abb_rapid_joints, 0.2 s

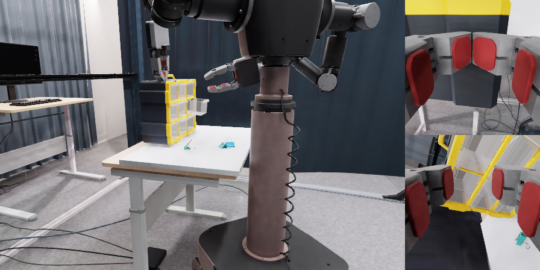R joints -90 99 -129 121 26 -61 -139, 456 46 295, 40 87 -28, 19 -38 -91, 54. L joints -46 78 43 -68 -143 78 98, 462 285 311, 11 -10 -99, -70 70 -14, 3. Camera -808 679 355, 88 -42 -23, -43 -90 0
T_ROB_R: MoveAbsJ [-89.7,99.3,-129.3,121.2,26.0,-61.0,-139.1], vmax, fine, tool0;
T_ROB_R: g_MoveTo 53.7;
T_ROB_L: MoveAbsJ [-45.5,77.5,43.5,-67.9,-142.9,77.5,97.9], vmax, fine, tool0;
T_ROB_L: g_MoveTo 3.4;

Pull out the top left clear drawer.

T_ROB_R: MoveAbsJ [-93.4,101.0,-129.4,119.2,26.9,-55.6,-142.3], vmax, fine, tool0;
T_ROB_L: MoveAbsJ [-45.1,77.9,43.6,-67.7,-142.8,77.4,97.9], vmax, fine, tool0;
T_ROB_L: g_MoveTo 3.6;
